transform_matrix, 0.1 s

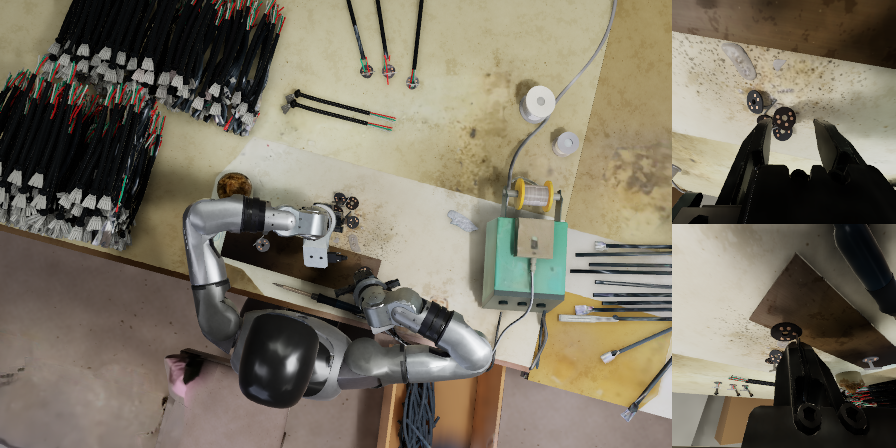R 167 -87 54, 34 27 -90, -61 79 1, 1. L 261 4 44, 21 -10 -97, -12 98 -13, 39. Camera 112 -58 1452, 10 3 -99, 28 -96 0
right matrix: -0.716 -0.610 0.339 0.167 -0.546 0.792 0.271 -0.087 -0.434 0.009 -0.901 0.054; gripper: 0.001
left matrix: -0.970 -0.122 0.211 0.261 -0.146 0.984 -0.103 0.004 -0.195 -0.131 -0.972 0.044; gripper: 0.039

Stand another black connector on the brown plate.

right matrix: -0.698 -0.643 0.316 0.167 -0.582 0.766 0.274 -0.088 -0.418 0.007 -0.908 0.046; gripper: 0.000
left matrix: -0.954 -0.014 0.301 0.268 -0.045 0.994 -0.098 -0.001 -0.298 -0.107 -0.949 0.044; gripper: 0.040
